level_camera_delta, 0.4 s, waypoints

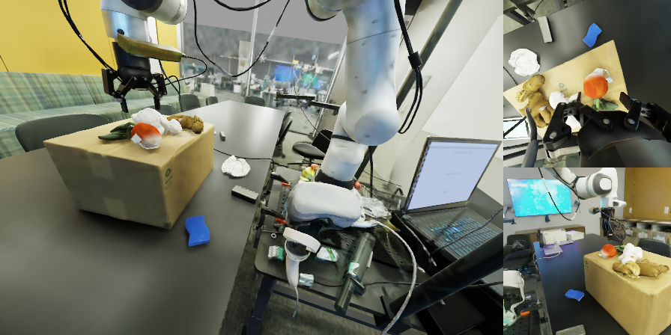R -308 140 502, 1 100 0, -52 1 -85, 89. Camera 512, 7 49 87, 99 -15 0

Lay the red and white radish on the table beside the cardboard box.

R489563507500499501500
